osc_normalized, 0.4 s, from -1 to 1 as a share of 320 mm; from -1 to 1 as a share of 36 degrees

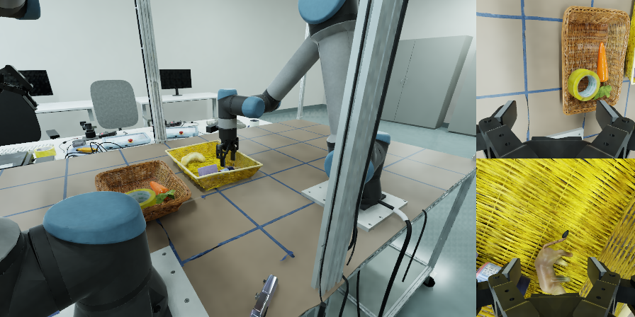R 436 -115 54, 0 0 -100, 43 -90 0, 73. L 406 501 327, 0 -36 -93, 1 -93 36, 85. Camera -343 355 440, 77 -52 -38, -56 -83 0

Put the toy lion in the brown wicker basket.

[0.002, -0.001, -0.052, 0.000, 0.000, 0.000, -0.72, 0.000, 0.000, 0.000, 0.000, 0.000, 0.000, -1.00]
